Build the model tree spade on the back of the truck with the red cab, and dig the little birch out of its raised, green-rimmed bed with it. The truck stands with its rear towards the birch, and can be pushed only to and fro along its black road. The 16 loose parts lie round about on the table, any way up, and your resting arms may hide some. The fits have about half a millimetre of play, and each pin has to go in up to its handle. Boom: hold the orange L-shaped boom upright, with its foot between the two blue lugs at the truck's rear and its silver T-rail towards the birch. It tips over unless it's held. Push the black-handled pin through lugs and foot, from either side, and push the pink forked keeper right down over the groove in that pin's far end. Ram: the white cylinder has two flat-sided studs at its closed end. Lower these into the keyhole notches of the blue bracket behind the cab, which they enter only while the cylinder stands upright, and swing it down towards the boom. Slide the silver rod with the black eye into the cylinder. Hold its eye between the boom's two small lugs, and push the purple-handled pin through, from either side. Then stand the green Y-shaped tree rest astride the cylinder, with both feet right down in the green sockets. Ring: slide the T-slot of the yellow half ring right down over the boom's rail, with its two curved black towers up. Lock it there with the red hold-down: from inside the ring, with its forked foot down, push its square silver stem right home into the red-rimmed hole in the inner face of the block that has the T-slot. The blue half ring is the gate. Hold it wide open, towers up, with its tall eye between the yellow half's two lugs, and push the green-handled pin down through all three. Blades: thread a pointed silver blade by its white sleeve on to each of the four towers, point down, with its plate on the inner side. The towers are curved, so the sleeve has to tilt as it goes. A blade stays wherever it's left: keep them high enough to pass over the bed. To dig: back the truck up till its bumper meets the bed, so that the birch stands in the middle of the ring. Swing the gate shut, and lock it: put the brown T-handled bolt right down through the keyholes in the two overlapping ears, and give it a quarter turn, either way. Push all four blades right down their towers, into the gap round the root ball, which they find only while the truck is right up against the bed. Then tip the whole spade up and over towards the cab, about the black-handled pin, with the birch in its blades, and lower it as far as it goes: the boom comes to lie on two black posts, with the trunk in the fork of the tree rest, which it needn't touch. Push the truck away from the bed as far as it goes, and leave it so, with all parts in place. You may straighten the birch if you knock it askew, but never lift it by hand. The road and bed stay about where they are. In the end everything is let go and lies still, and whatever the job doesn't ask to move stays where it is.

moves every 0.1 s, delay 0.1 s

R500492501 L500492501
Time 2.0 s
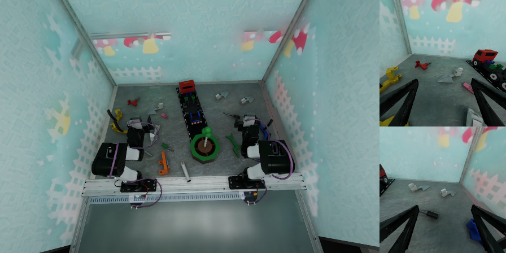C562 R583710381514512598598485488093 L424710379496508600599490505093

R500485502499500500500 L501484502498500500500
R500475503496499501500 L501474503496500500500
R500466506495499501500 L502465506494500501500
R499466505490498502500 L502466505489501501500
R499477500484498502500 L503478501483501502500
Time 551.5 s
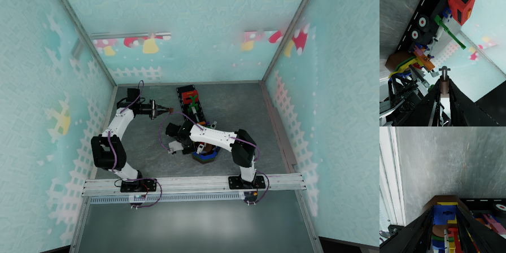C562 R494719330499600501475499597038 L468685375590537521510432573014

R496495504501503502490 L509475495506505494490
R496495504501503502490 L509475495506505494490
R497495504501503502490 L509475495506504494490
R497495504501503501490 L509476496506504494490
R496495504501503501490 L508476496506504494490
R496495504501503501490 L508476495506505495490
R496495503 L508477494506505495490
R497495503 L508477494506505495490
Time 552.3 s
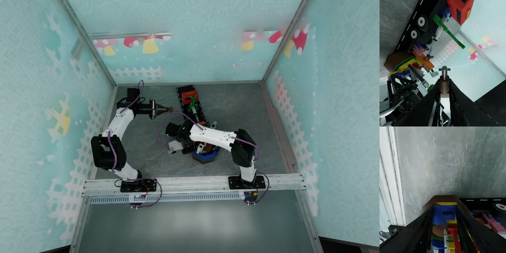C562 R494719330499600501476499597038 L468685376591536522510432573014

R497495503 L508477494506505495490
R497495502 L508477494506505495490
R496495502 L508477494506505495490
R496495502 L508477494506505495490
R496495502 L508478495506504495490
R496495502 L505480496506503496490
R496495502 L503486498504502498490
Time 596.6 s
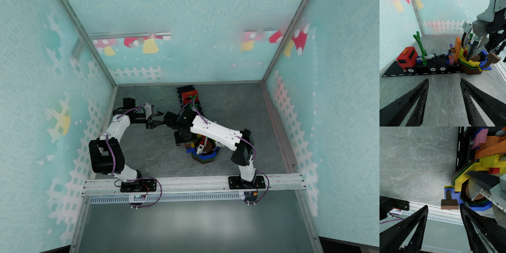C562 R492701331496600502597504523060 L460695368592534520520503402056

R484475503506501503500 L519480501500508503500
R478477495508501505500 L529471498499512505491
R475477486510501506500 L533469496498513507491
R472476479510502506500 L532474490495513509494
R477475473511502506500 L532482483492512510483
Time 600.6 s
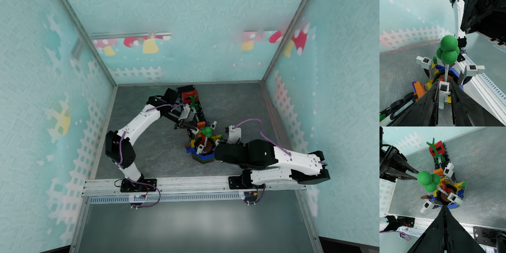C562 R533674322473571565595532504000 L505680345585542469466500406019

R507500515507505500500 L499496501503499500500
R508502515507505500500 L499496501503499500500
R508500513507505500500 L499496501503499500500
R506499512507504500500 L499496501503499500500
R505495511507504501500 L499496501503499500500
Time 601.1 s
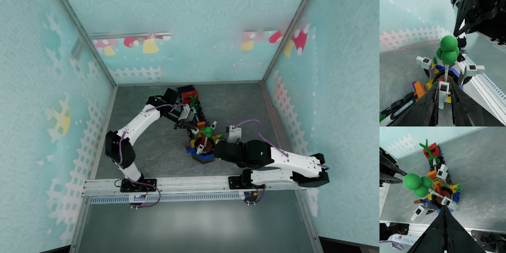C562 R535677324478571567596528501000 L505680345585542469466500406019

R505497511506504501500 L499496501503499500500
R505498510506503501500 L500498501
R505500510506503500500
R503498508506503500500 L501501502
R502495508506502501500 L501502501
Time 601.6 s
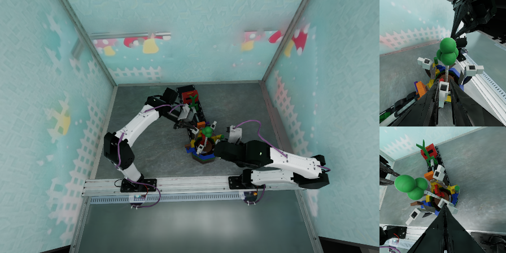C562 R536680326481570568596528499000 L505678345586543471466503406019

R502492507506502502500 L501501501
R502492507506502502500 L501501501
R502493507506502501500 L501501501
R502493507506502501500 L501501501
R502493507506502501500 L501501501
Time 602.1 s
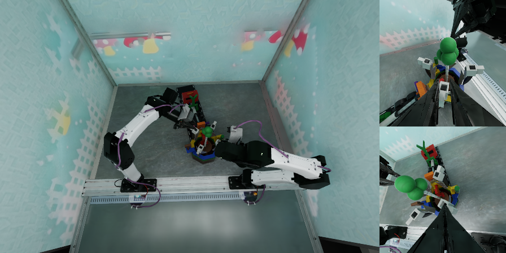C562 R537679326480570569596529499000 L505678345586543471467503406019

R502493507506502501500 L501501501
R502493507506502501500
R502493507506502501500
R502493507506502501500
R502494506505502501500
R501495504503501500500
R501498503
hold
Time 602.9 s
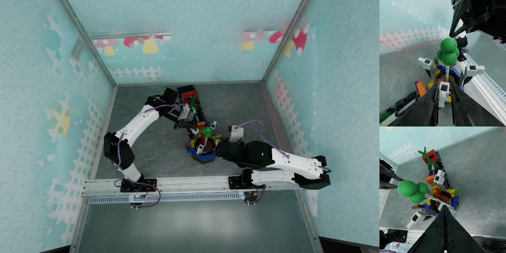C562 R537678327480567572595530499000 L505678345586543471467503406019

hold
hold
hold
hold
hold
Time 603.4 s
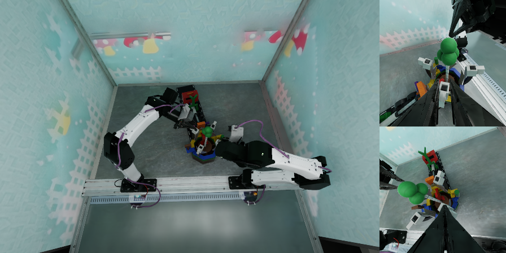C562 R537678328480566572596529499000 L505678345586543471467503406019

hold
R499504500 L501505500
R498507500 L502508500
R498510500 L502510500
R499509500501500500500 L502513499
R499505500 L501511499
R499505500 L501511499499501501500
R498506500 L501511500
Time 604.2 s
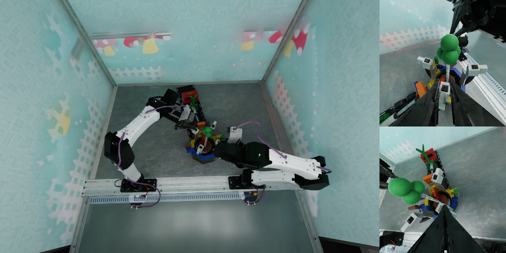C562 R537681328482567572596528499000 L506680345586543471466504406019

R498506499 L501511499
R498503499 L500511500
R498500499 L500510499
L500509500
L500509500
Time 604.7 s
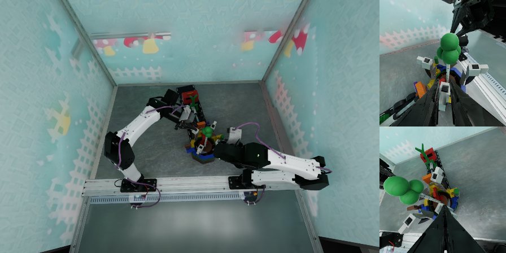C562 R537683328482566573596528499000 L506681345586543471466504406019

L500509500
L500509500
L500508500
L499508499
L499505499
L499503499
hold
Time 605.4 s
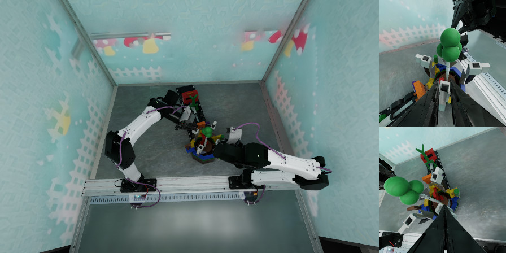C562 R537683328481566573596528499000 L506683345585543470466502406019

hold
hold
R502503499 L498505500
R504507498500500501500 L497508501
R505510497 L496510503500500501500
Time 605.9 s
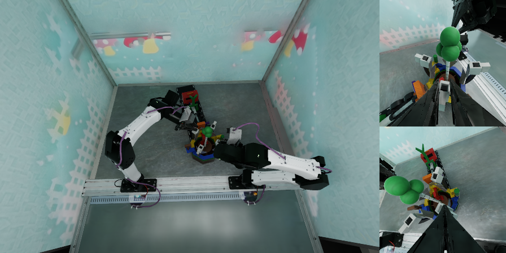C562 R537683328481566573596529499000 L506684345585543470466503406019

R505510497500500500500 L496510504500499502500
R502506499 L496509503
R503507498499500498500 L496511503499499503500
R503510498498500497500 L496513503499498504500
R504511497497499496500 L495514503498498504500
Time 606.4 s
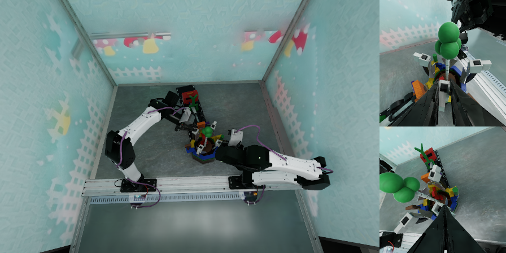C562 R538685327480565574595531499000 L506685345585543470465504407019

R505513496497499496500 L494516504498498504500
R506515495496499496500 L494517504498498504500
R506516495496499496500 L493516504497498504500
R505515494495498495500 L494515504497498504500
R505514494495498495500 L494512504497498504500
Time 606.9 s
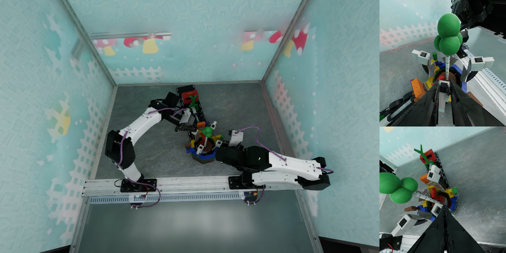C562 R538686328480563575595532498000 L506687345585544470465505407019

R504512494495498495500 L494511504497498504500
R504512494495498495500 L494511504497498504500
R504512494495498494500 L494511504497498504500
R504512494495498494500 L494511503497498504500
R504512494495498494500 L494511503497498504500
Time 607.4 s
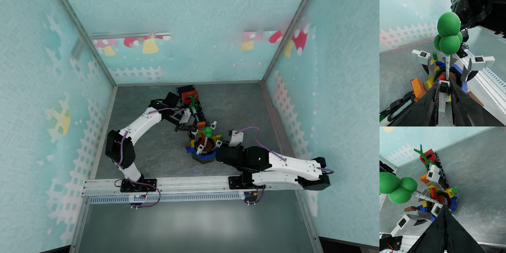C562 R539686328480563575595532498000 L506687345585544470464505407019

R504512494495498494500 L494511503497498504500
R504512494495498494500 L494510503497498504500
R504512494495498494500 L494510503496497504500
R504512494495498494500 L494510503496497504500
R503510495495498495500 L494511503496497504500
R502507496496499497500 L494510503497498504500
L495510503496498504500
L495510503496498504500
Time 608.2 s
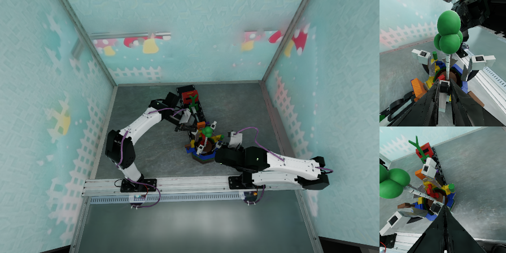C562 R540690326483567572596527499000 L506687345585544470464505407019

L495510503496497504500
L495509503496497504500
L495509503496498504500
L495509503497498504500
L495509503497498504500
L494509503496497504500
L495509503496497504500
L495509503496498504500
L495509503497498504500
R499498501 L495509503496498504500
R499497502 L495509503496497504500
R499497502 L494509503496497504500
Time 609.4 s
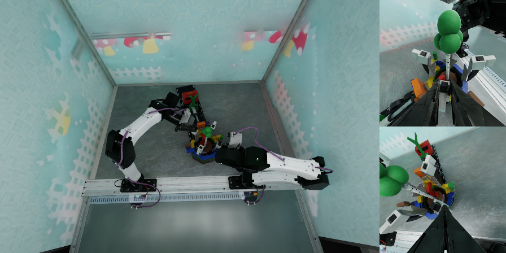C562 R540690326482568571597526499000 L506687345585544470464505407019

R501503501 L493515504496498504500
R502509500 L491522505496498504500
R503515499 L490528505496498504500
R505521499 L489534506496497505500
R505525499 L489537506496497506500
R504524500 L490535505497498505500
R501519501503500503500 L492531504497499504500
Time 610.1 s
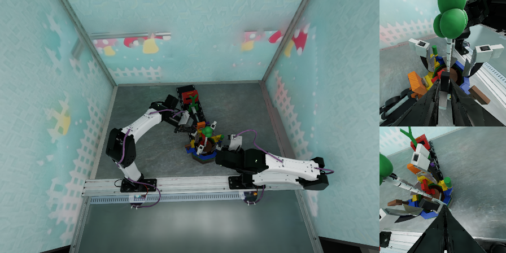C562 R542697325484570570597524498000 L504694347585544470465504406019

R499517502504500504500 L493529503498499503500
R499518503504501504500 L494527503498499502500
R497518504504501504500 L494527502498499502500
R495516505504501506500 L494528502498498503500
R493514505505501507500 L495527502498498504500
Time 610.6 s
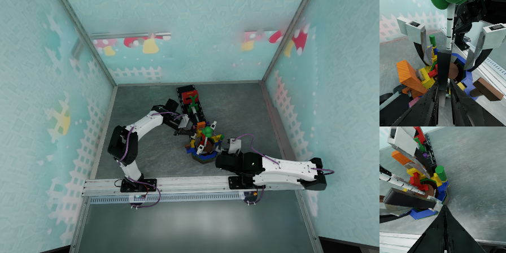C562 R544706324485571569598522499000 L503703347584544470465503407019

R493513505504501507500 L494527501497498505500
R492511505504501506500 L494526501497498506500
R492507506504501506500 L494522501497498506500
R492505506504500506500 L494518500497498505500
R492504505504500506500 L495515500497498505500
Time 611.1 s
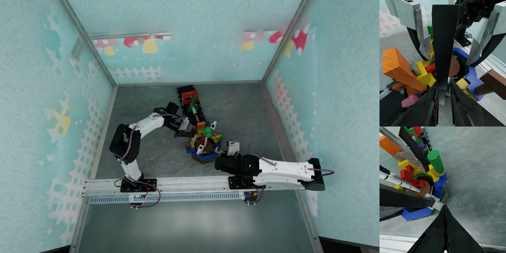C562 R544713323484572568597522499000 L503709347584546470465502406019

R493504505504500505500 L494514499497498505500
R494504505504501504500 L494515499497498505500
R493506505503500504500 L494515500497498505500
R493509505503500504500 L494515499497498505500
R494509504503500503500 L494515500497498506500
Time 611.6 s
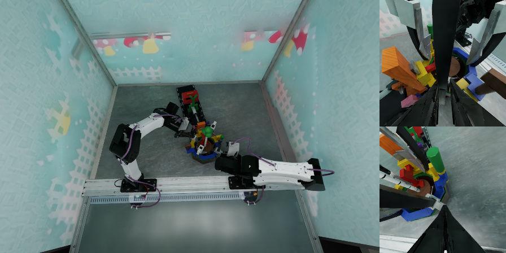C562 R543714324483571569597524499000 L503710347584545470465503406019

R494508504502500503500 L494515500497498506500
R495509502 L494515500497498506500
R495509502 L494515500497498506500
R495509501 L494515500497498506500
R495509501 L494515500497498506500
R495509502 L494515500497498506500
R495509502 L494515500497498506500
R497500503503500501500 L497508500499499503500
R499492505505501501500 L500501500500500500500
R500485502505501501500 L495498502
R502480500504501501500 L489495505
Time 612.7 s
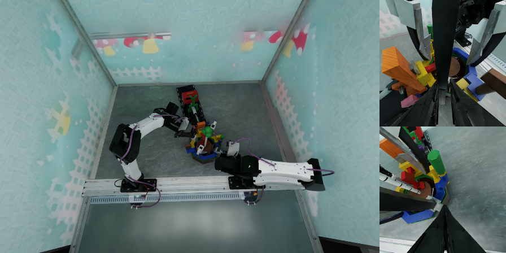C562 R543714324483569570597525499000 L503710347584545470465503406019

R504469497504501501500 L482491507
R504459496505502503500 L476487509
R505446502500501501500 L473476510501498500500
R508438510496501497500 L474466510504497499500
R508430518491497495500 L483449500507494504500
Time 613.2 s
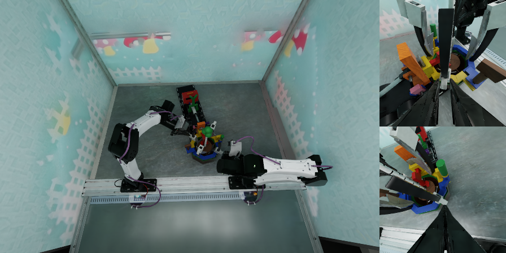C562 R543706321481571568597524501000 L498708350584546471466505406019

R505429518487490493500 L490431491509491509500
R498439515486479494500 L496422482511488514500
R492448513487471496500 L499423476509484517500
R486462512490465500500 L498440471504480520500
R482467513494462504500 L495456472500476521500
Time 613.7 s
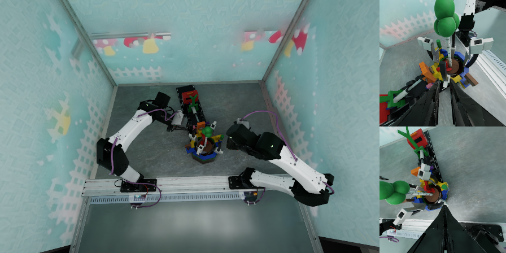C562 R546679329482583552598522499000 L495684346581557487473517405019

R477472516499461508500 L493464475500471519500
R475474520504461511500 L492466478502469516500
R475477525508463514500 L493467482505466510500
R476478530512464517500 L494465487507465505500
R477480535516466520500 L499469492507464499500
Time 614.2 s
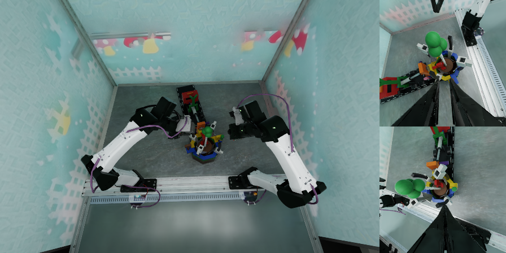C562 R543674334460586531591531528000 L497672333569572508492518402019

R477480539520468522500 L504470497508464494500
R477485541522470523500 L511474502507464488500
R479492541522473523500 L516478504507465483500
R478501537520476521500 L520485504505466479500
R477507535518479519500 L523487503504467476500
